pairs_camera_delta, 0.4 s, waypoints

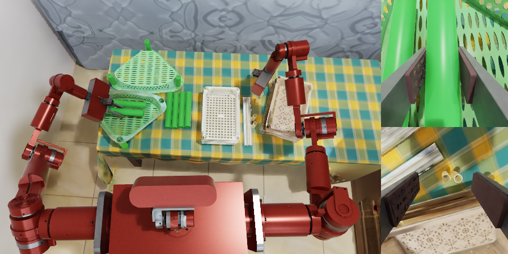R 297 -171 1240, 0 26 97, 55 -81 21, 55. L -304 -66 1277, 62 33 71, -11 93 -34, 28. Camera 1256, -1 -34 -94

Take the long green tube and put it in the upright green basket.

R: position x=+23 y=-5 z=+5 rotation rx=+0.1 ry=+0.3 rz=+0.3 grip=-1 | L: position x=-1 y=+7 z=+19 rotation rx=+0.2 ry=+0.0 rz=-0.1 grip=-11
